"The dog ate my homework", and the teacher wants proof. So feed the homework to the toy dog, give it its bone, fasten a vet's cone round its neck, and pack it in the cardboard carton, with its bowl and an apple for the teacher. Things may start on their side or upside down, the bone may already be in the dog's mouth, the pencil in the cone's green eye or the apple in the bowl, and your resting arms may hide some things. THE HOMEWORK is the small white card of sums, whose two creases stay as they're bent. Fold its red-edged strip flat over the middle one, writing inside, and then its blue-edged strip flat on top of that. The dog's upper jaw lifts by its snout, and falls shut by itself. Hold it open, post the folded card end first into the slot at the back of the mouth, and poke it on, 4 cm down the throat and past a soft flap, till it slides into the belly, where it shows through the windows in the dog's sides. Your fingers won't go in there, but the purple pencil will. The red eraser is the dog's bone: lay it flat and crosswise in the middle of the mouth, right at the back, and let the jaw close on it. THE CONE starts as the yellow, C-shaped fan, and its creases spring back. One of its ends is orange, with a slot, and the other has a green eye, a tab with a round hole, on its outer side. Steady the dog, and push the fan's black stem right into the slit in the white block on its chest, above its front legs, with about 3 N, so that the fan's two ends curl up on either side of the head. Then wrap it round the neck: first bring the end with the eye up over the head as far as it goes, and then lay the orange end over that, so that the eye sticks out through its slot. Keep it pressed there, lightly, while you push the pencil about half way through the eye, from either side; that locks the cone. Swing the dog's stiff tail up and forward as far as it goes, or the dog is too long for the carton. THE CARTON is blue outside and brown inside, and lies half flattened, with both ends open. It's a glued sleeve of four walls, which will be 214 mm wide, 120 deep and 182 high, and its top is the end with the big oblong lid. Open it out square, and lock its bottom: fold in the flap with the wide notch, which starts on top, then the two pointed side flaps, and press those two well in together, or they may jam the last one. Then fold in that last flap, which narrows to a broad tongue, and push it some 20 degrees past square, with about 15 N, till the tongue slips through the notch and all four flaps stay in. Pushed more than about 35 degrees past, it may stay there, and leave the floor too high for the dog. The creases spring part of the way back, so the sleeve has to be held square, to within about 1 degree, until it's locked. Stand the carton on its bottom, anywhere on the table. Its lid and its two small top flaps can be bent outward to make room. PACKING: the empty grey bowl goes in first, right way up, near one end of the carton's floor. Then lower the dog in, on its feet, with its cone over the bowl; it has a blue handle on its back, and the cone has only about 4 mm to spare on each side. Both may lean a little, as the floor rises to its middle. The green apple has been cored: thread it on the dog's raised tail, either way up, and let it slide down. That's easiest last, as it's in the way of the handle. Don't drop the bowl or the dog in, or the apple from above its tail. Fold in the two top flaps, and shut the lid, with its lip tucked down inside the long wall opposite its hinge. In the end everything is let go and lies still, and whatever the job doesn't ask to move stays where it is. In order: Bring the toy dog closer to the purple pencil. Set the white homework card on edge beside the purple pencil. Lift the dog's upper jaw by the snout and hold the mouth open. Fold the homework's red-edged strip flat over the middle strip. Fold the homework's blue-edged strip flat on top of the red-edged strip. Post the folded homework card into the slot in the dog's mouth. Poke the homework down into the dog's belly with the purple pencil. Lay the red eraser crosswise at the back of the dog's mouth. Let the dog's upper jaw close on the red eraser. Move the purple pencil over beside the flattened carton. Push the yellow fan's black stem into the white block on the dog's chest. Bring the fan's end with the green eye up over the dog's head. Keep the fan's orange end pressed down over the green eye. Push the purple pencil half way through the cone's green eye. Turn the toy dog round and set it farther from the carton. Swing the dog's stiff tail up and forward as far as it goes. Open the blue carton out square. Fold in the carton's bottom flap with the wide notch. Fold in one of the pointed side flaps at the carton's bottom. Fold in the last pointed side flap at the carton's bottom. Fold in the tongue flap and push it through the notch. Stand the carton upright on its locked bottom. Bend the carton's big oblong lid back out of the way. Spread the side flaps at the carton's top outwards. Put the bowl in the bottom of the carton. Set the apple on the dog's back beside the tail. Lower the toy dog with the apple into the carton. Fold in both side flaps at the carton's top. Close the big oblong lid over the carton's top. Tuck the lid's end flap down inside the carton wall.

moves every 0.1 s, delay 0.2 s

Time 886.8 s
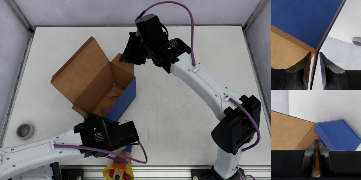C565 R486658357440563549577563513018 L460671305480576562453548426039

R525471481499497498500 L490460482505494495500
R531470479499496497500 L481464485504492496500
R539475479500495495500 L472470491503492497500
R544482479500493494500 L469473496503492498500
